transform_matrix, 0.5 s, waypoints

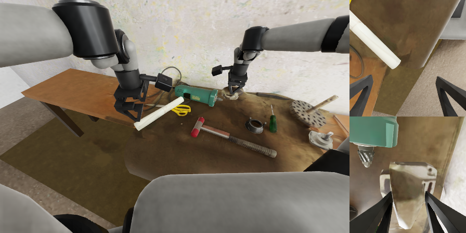R 563 -210 73, 9 -5 -99, 95 -29 10, 45. L 356 179 153, 3 0 -100, -100 1 -3, 89. Base. Camera 62 61 411, 70 2 -72, -1 -100 -3
right matrix: 0.295 0.951 0.089 0.563 0.955 -0.291 -0.052 -0.210 -0.023 0.100 -0.995 0.073; gripper: 0.045
left matrix: -0.010 -1.000 0.029 0.356 -1.000 0.010 -0.002 0.179 0.002 -0.029 -1.000 0.153; gripper: 0.089
base: 0.000 0.000 0.000

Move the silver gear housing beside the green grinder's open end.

right matrix: 0.294 0.952 0.086 0.562 0.955 -0.291 -0.051 -0.209 -0.024 0.097 -0.995 0.061; gripper: 0.000
left matrix: -0.010 -1.000 0.029 0.356 -1.000 0.010 -0.002 0.180 0.002 -0.029 -1.000 0.153
